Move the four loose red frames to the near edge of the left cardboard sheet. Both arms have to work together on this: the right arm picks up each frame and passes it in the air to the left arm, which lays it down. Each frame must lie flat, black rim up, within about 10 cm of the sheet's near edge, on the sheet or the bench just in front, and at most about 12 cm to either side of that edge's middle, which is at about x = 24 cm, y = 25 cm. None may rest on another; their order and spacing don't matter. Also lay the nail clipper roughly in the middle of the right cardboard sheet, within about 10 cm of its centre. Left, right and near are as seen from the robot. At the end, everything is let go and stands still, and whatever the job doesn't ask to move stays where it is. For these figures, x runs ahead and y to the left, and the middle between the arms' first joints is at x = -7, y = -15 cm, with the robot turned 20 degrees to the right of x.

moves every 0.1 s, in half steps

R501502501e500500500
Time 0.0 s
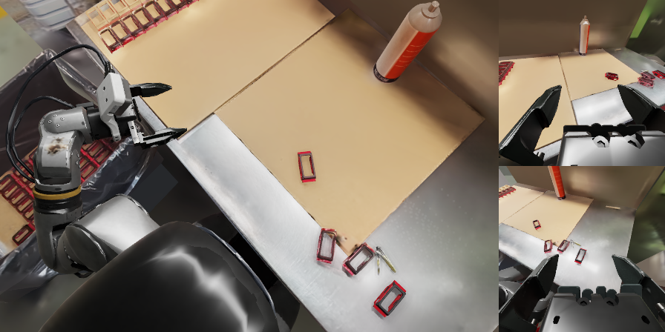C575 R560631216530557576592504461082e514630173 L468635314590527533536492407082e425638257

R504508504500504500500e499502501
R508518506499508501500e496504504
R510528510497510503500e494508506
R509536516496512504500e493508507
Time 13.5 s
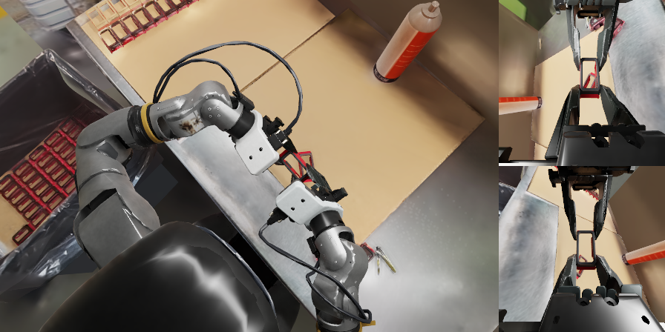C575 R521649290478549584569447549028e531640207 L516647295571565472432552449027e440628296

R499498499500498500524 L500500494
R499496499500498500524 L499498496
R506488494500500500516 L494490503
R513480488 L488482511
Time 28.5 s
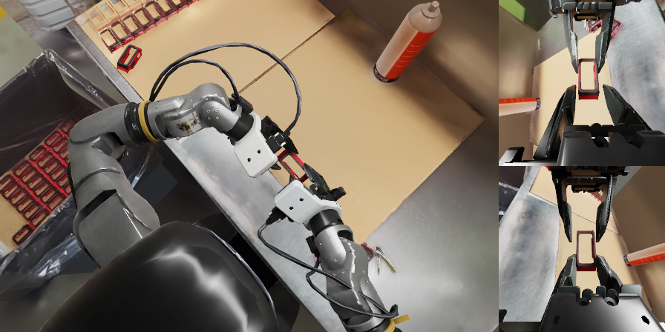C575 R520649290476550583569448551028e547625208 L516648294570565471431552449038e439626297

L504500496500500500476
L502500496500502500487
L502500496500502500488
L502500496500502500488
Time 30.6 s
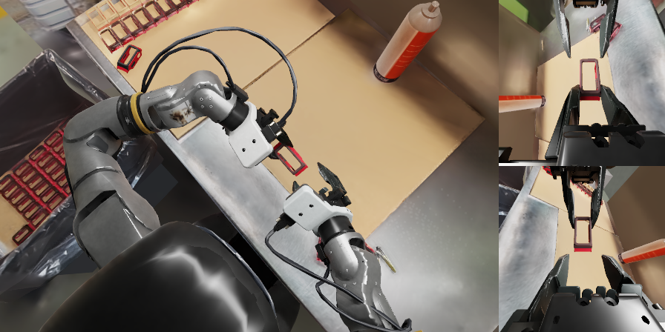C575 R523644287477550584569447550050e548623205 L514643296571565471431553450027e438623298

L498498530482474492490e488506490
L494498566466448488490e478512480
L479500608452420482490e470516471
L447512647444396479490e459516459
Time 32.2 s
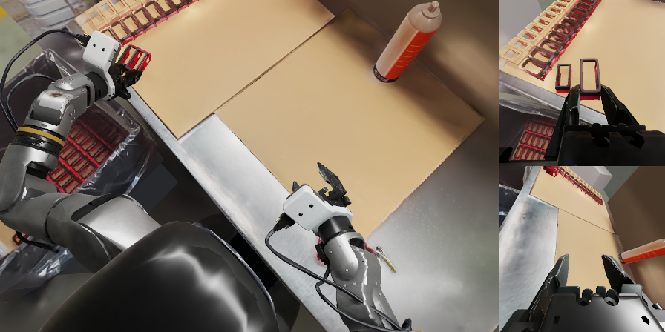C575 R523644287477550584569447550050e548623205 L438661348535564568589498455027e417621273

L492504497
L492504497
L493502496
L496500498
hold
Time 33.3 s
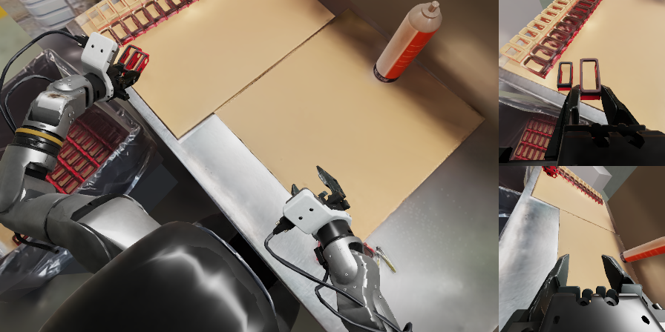C575 R522645285476549584571450549050e549621203 L437661348534565568590499456027e416621273

R471522464495506527500e505478473
R471526455493514534500e505474468
R482528449490524539500e504468463
R493530443486534543500e501466463
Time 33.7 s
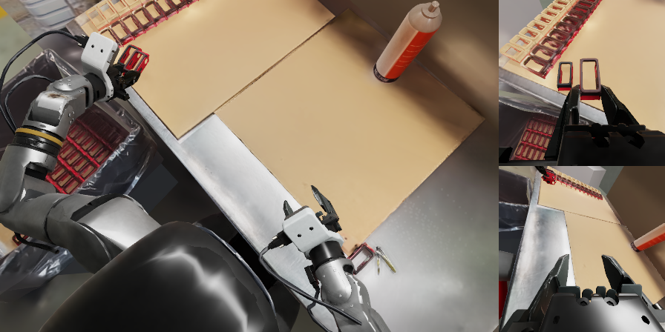C575 R520649278477548585584466542050e549616197 L437661348534565568590499456027e416621273

R509534437480546543500e500464462
R524538433476556542500e497462465
R537542426474564539500e495462466
R544546422469568535500e494464470
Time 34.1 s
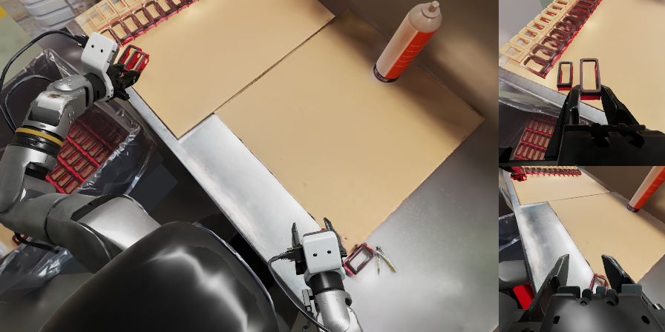C575 R526655266496556582599490512050e549609191 L437661348534565568590499456027e416621273

R546544421468566527500e492468474
R542542422470558520500e492474477
R533534433476546515500e493478481
R520524451483532511500e495486489
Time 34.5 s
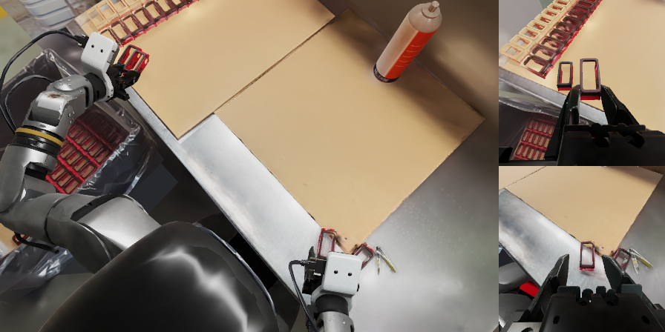C575 R534661254515569571598500480050e548604187 L437661348534565568590499456027e416621273

R506514475490516507500e497494494
R499506487496506504500
R497504491
R500502494
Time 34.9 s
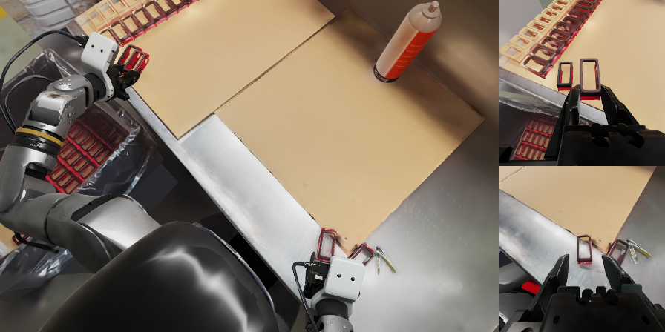C575 R534662252516572568597502475050e548604187 L437661348534565568590499456027e416621273

R502502496
R499502496
R499504496
R499504496
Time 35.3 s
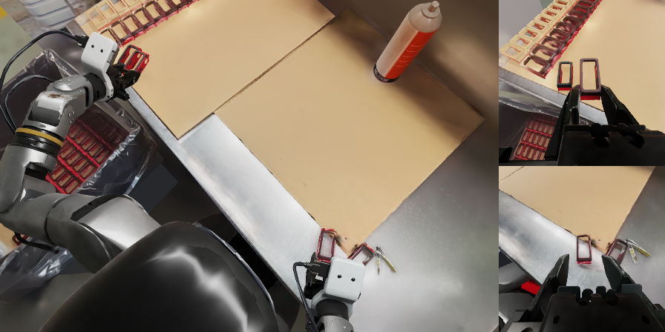C575 R534662252517572568597502475050e548604187 L437661348534565568590499456027e416621273

hold
hold
hold
hold
R500510506499498499495 L501512501
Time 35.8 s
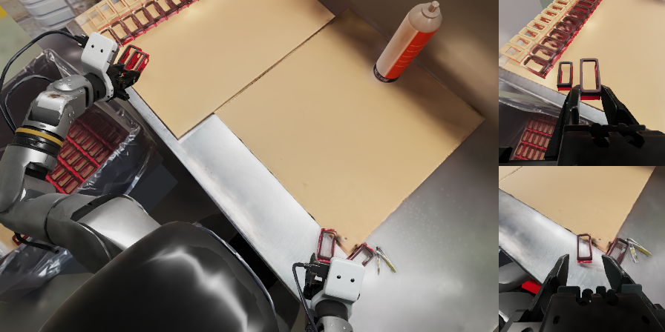C575 R534663252516572568597502475049e548604187 L437661348534565568590499456027e416621273

R500520511499496499495 L501522504
R500528514 L501532504
R501530513500496497500 L499538501
R503530511 L499536501
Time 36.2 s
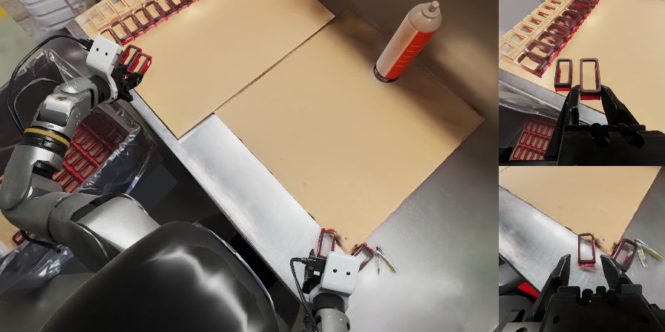C575 R534667254515572568597501477045e548608189 L437666349534565568590499456027e418623274

R503528509500496500500 L500534503
R501520507 L500526500
R501516507500498500492 L501522499
R500512506500500500492 L501518499
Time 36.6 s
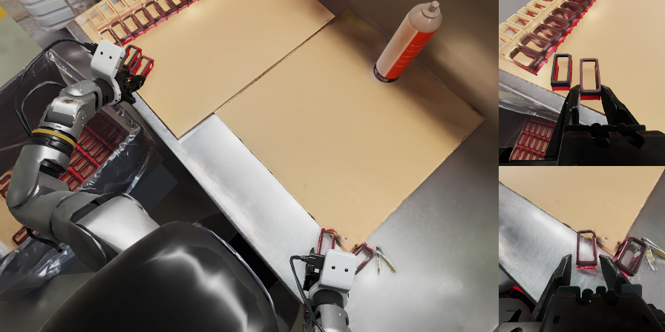C575 R534671255515572568598501478040e548611190 L437669349534565568590499456027e419625275

R498508504500500500473 L501514499497500500514
R499504501500500500476 L500510497497500500510
R497500503501500501487 L500508497499500499506
R497500503501500501488 L501506499
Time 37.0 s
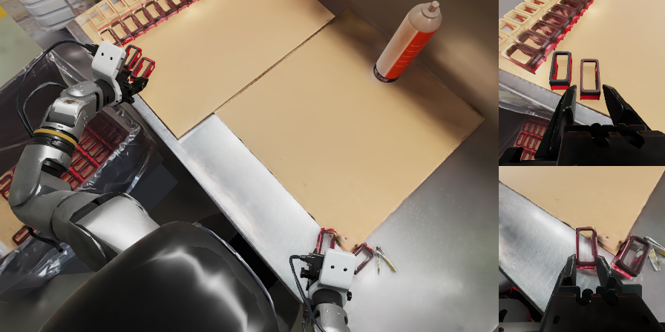C575 R534672255515572568598501478028e548612190 L437670349534565568590499456037e419626275

R498500504503500500488 L501504499
L502506496
R500488503 L499494493
R499476501 L497480491
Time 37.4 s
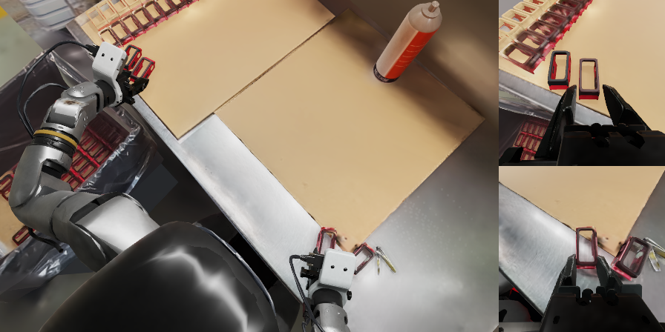C575 R534671255515572568598501478027e548611190 L437670349534565567590499456037e419625275

R497466500 L496468490
R499464501 L497464491
R499464501 L499462493501500499513
R499464501 L499462493501500499513
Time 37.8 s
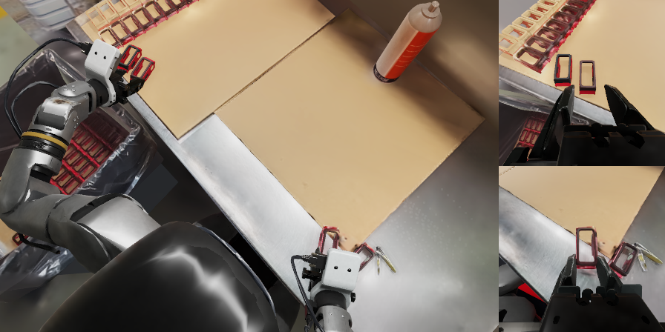C575 R534666255515572568598501478027e549608189 L437666347534566567590499456043e417623273

R499476501 L500474497501500499507
R499488501 L501484501
R500496503 L500492503
R501496501 L499494501
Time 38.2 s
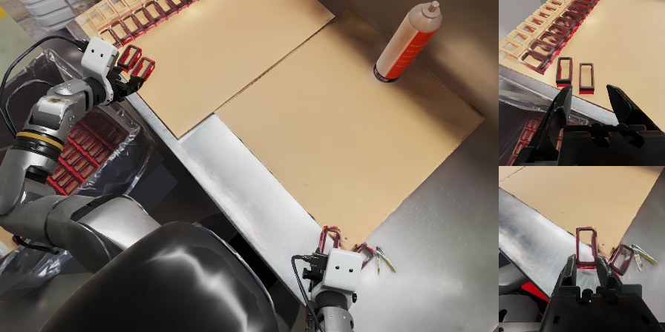C575 R534663255514572568598502478027e549606189 L436663346534565568590498456049e416622272

L500494500
R501496501 L500496500
hold
hold
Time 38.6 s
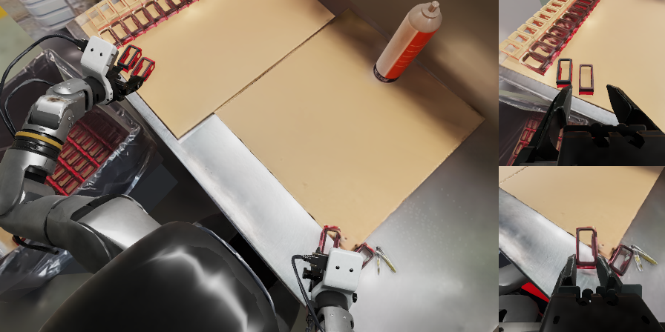C575 R534663255514572568598502478027e549606189 L437662346535565568590498456049e416621272

hold
R498496513503492497490e504502507
R492484546513474488490e511508523
R481472584525450477490e519514546
R467462611532430461490e524516569
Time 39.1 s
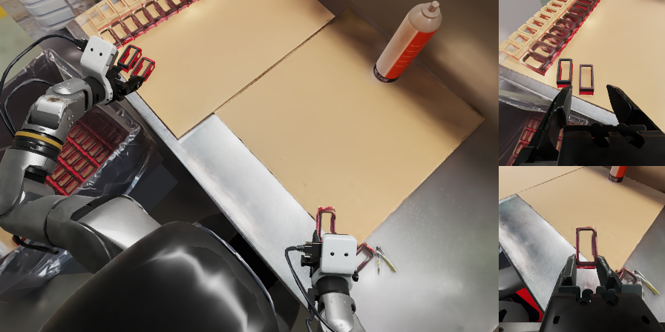C575 R532659263508564576600496492027e551606193 L436662346535565568590498456049e416621272

R457460615532418450490e523510583
R452462609527416441490e517500591
R458470592521424438490e511492587
R468480571514440445490e504488574
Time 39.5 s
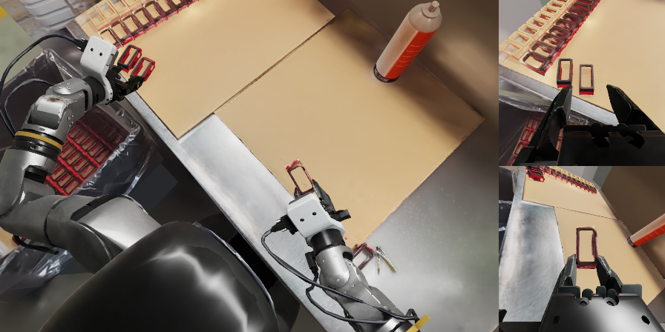C575 R522650285481549585581459542027e554607210 L436662346534565568590498456049e416621272

R485490545508462459490e502490548
R497498523503482477490e501494524
R503500509502494490490
R503500506
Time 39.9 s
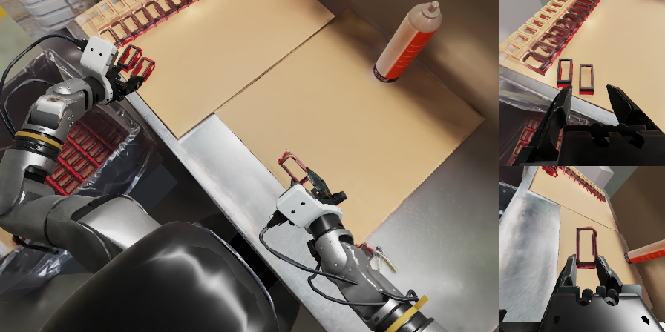C575 R521650289477550583570449550027e554605215 L436662346534565568590498456049e416621272

R501498504
R501496507
R500496506
R501498504
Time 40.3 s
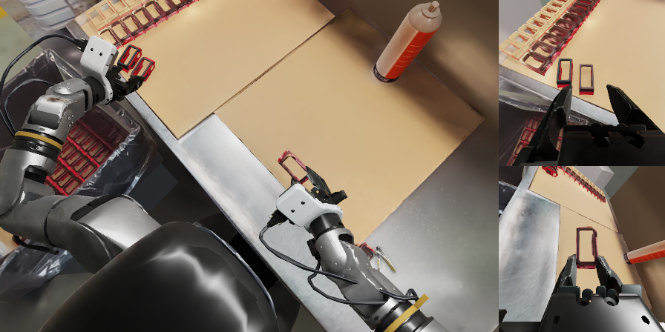C575 R521650289477550584569448550027e554605215 L436662346534565568590498456049e416621272

hold
hold
hold
L516498502503508500500e501502504
L565492505507528499500e508508514
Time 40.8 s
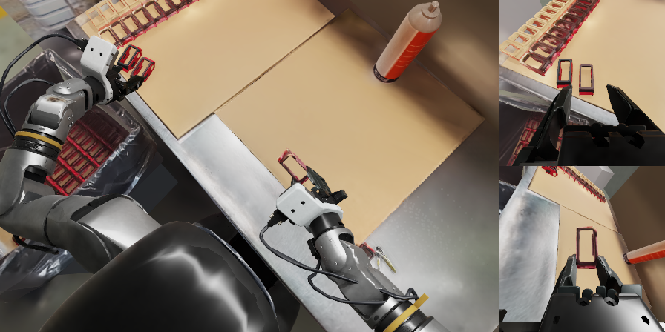C575 R521650289477550584569448550027e554605215 L438662347536565567589498454049e417622273

L633482501516556496500e518516527
L694468484527586496500e527522540
L733456449535610497500e536522549
L747446409544628500500e544520555
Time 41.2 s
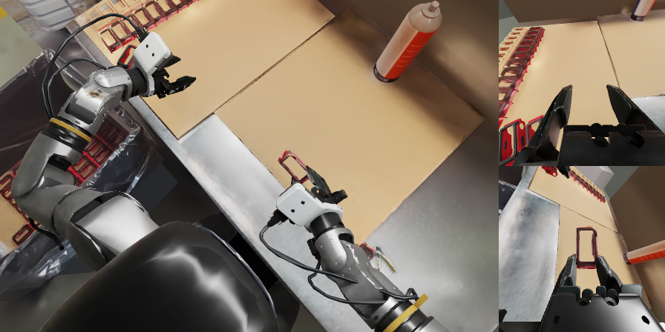C575 R521650289477550584569448550027e554605215 L472655343571552548553507416049e422625280

L734444366551640507500e549514558
L698452334558644514500e552508558
L646468320560638520500e551500554
L595488330559624524500e545494548
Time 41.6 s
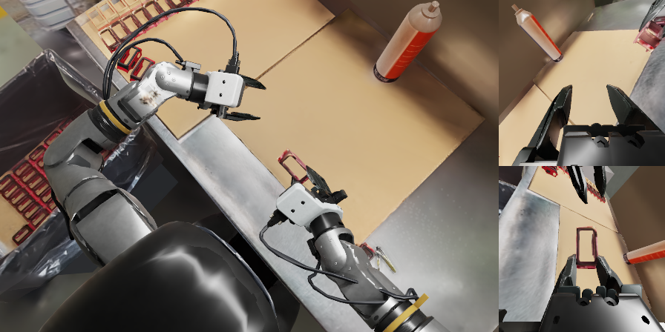C575 R521650289477550584569448550027e554605215 L506645317587549495472539412049e430626290

L553502356555606525500e540490539
L524510392546582522500e530490529
L507512432532552516500e519494517
L501510466517526509500e510498507
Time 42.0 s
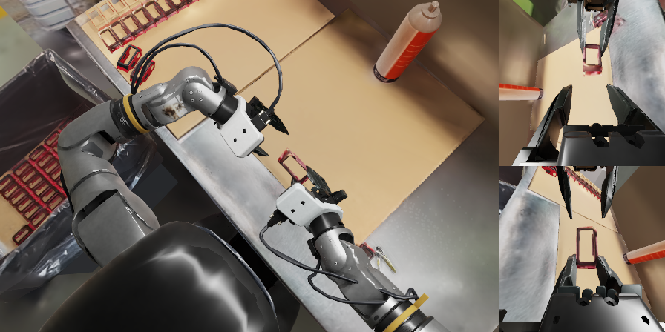C575 R521650289477550584569448550027e554605215 L511645301573562472435551444049e435625295

L502502487507510502500
L504498496504504499500
L506496497
L506496497
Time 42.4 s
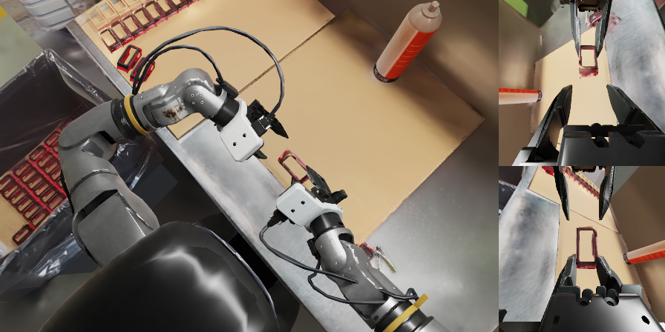C575 R521650289477550584569448550027e554605215 L510646299571564471432551447049e435625295

L506496497
L504496499
hold
hold
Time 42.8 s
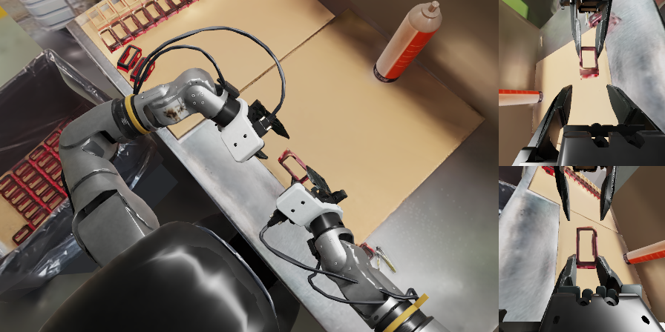C575 R521650289477550584569448550027e554605215 L511645299571564472432552448049e436625295

hold
L509502492
L515506483
L519510479
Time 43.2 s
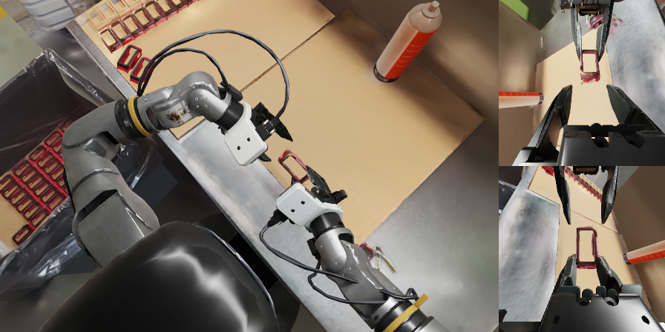C575 R521650289477550584569448550027e554605215 L513646297571564472432553449049e437625296

L517512481
L512510486
L510508488
L512506486
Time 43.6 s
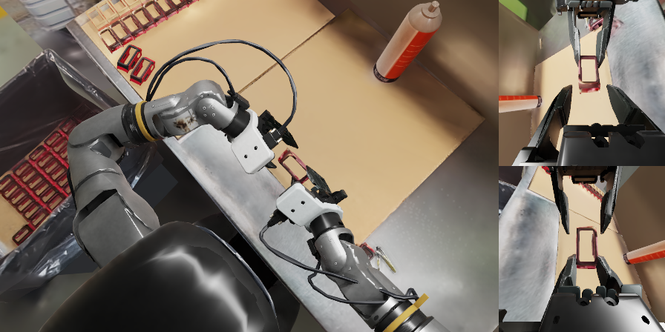C575 R521650289477550584569448550027e554605215 L515647295571564472432553448049e438627296

L513506485
L510508488500500500488
L509508489500500500488
L507504493500500500470
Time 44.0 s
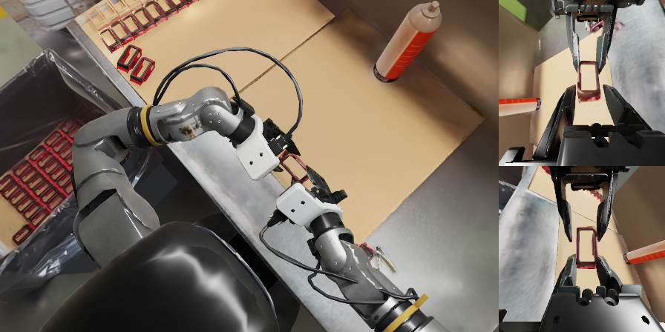C575 R521650289477550584569448550027e554605215 L517648293571564472432553448033e440628296

L504502496500500500475
L500502497499502501487
L500500497499502501488
L500500497497500500488
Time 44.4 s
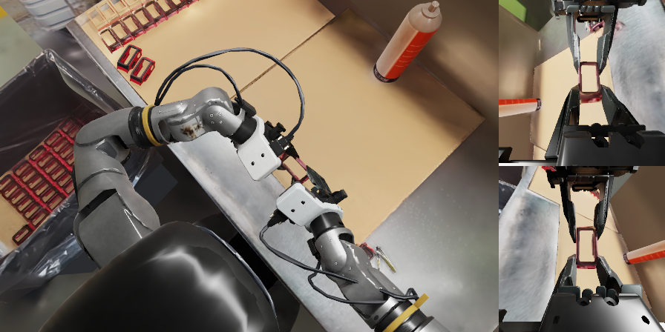C575 R521650289477550584569448550027e554605215 L517648293571564472432553449027e440628296

R500498500500500500525
R501498499500500500525 L499500499
R506488492499500501516 L493490507
R510480488 L490480512
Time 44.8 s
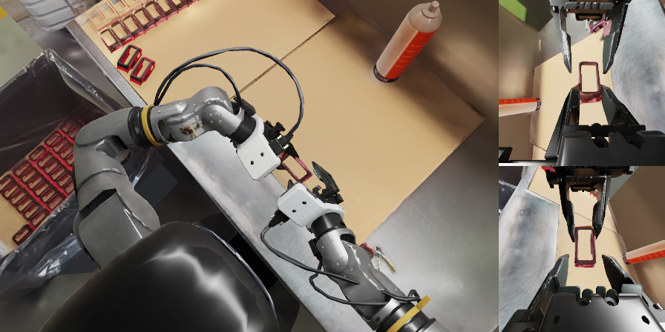C575 R522649289478550584569447550051e554604214 L517647293571564471432552448027e440628296

R513476485 L485474517
R510476482 L485472517
R507484487 L490482512
R500494494 L494492506
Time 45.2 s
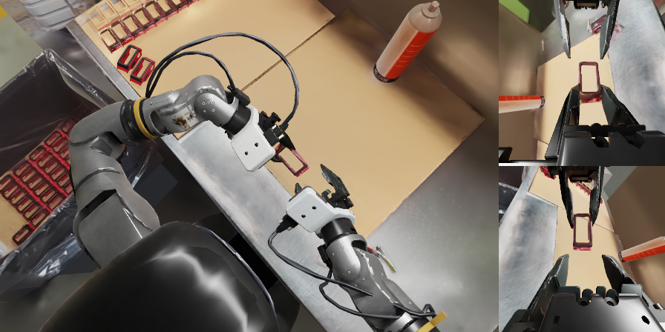C575 R524645287478550584569447550051e555601211 L515644295571564471432553449027e439626297

L497498503
hold
hold
hold
hold
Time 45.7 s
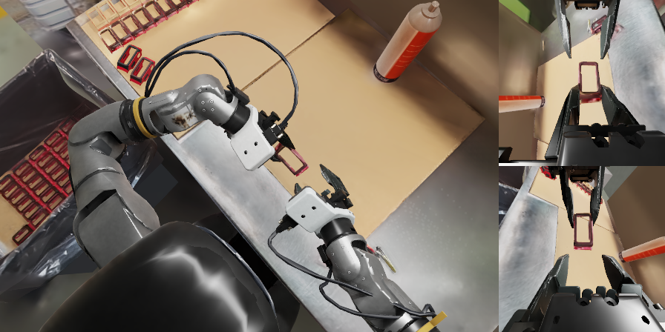C575 R524645287477550584569448550051e555601211 L515643295572564471432553448027e439625297

hold
hold
L500498506499496499490e499500499
L502494520487482493490e493506493
L505488543474462484490e485512484
